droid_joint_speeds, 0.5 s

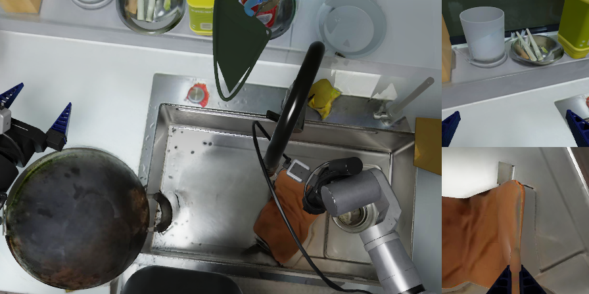R joints -27 -50 31 -91 -58 70 -127, 368 -266 92, 14 24 -96, 90 -44 2, 9. L joints 10 42 27 -135 59 49 92, 436 314 424, 92 -27 -29, -27 -96 2, 103. Camera 166 -64 1448, 20 2 -98, 12 -99 0

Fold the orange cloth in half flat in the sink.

[0.24, -0.16, -0.04, -0.66, 0.03, 0.18, 0.39, 1.00, 0.00, 0.00, 0.00, 0.00, 0.00, 0.00, 0.00, 0.00]
